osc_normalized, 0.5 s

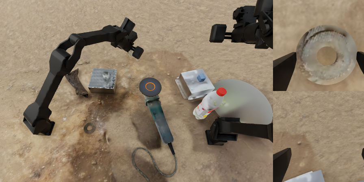R 345 -386 288, 76 1 -65, 0 -100 -1, 86. L 493 14 47, 45 -33 -83, -59 -81 1, 72. Camera -167 -40 659, 52 2 -85, 5 -100 0

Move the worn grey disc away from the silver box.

[0.000, 0.000, 0.000, 0.000, 0.000, 0.000, -1.00, -0.005, -0.011, -0.017, 0.002, 0.001, -0.002, -0.61]
